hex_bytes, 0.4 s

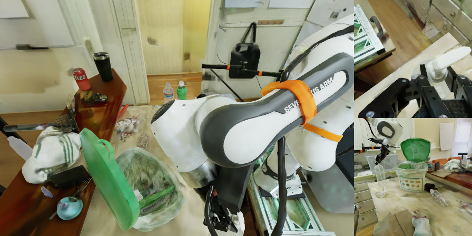R 147 480 123, 52 77 -37, -54 -4 -84, 31. Camera 727, 0 68 73, 100 0 0

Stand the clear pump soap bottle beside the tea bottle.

7FF7FC80580980A808FFC
